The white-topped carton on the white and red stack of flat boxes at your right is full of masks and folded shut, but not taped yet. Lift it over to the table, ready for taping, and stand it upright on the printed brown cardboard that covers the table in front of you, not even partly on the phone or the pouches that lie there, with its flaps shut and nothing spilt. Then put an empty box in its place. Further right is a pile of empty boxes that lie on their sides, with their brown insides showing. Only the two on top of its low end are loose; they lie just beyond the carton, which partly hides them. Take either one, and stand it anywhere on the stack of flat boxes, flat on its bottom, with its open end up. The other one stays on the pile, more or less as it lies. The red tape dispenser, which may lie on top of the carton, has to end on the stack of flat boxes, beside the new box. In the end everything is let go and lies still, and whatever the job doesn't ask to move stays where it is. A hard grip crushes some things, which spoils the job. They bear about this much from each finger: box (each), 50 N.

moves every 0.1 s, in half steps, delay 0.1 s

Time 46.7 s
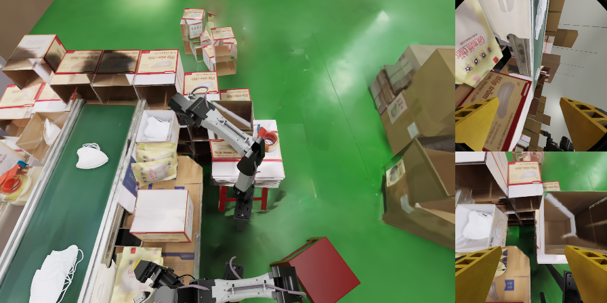C559 R472706416502577564600498500093 L432727273419528552470405504093

R500486508507506502500
R500490506506504500500
R499494504
hold
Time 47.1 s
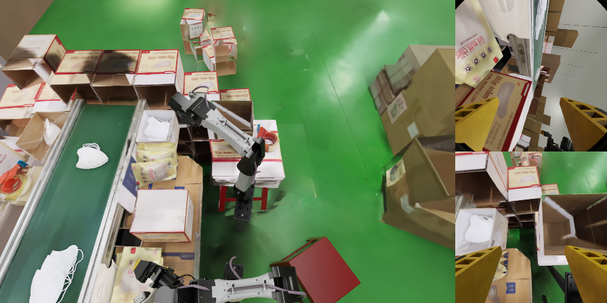C559 R473704417502575566600499498093 L432727273419528552470405504093

hold
hold
R496504501
R496504501
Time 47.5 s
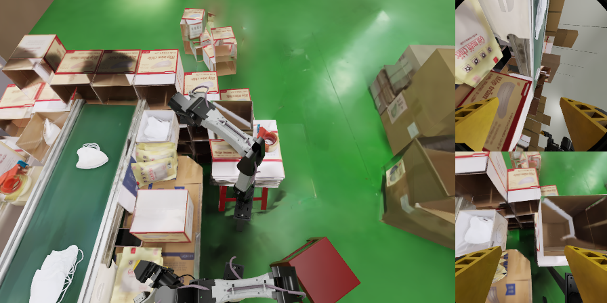C559 R473704417503574567600499497093 L432727273419528552470405504093

R496504501
R498504501
R498504501
R498504501
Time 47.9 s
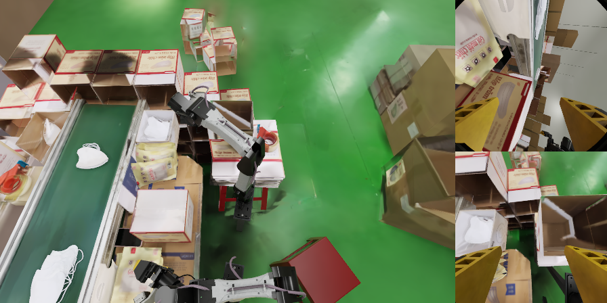C559 R473704417503574567600499497093 L432727273419528552470405504093

R498504501
hold
hold
hold
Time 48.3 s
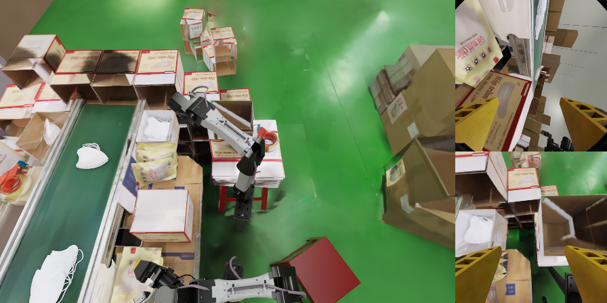C559 R473704417503574567600499497093 L432727273419528552470405504093

hold
hold
hold
